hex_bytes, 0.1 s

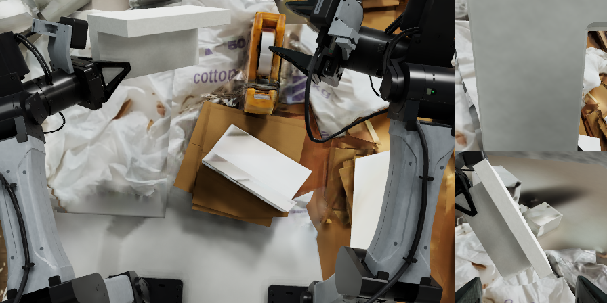R 82 558 269, -88 26 39, 35 -19 92, 60. L -181 683 263, 65 53 55, 75 -55 -36, 23. Camera 983, 0 98 17, 100 0 0

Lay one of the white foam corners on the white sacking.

7FF7FF80680180B80C6287FC7F78058068017FAD4C
